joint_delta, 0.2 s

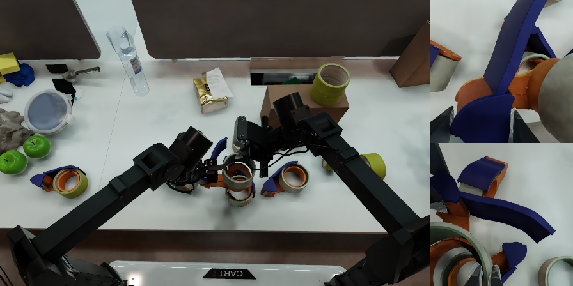R joints 24 99 88 -54 -37 -51, 326 -43 197, 7 70 -71, 99 -10 -1, 8. L joints -42 89 81 -58 -3 -44, 276 60 166, 29 -24 -92, 1 -97 26, 41. Camera -2 5 852, 48 3 -88, 2 -100 -3

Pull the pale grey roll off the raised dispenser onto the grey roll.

R478475517488514552492 L501500498496499503459
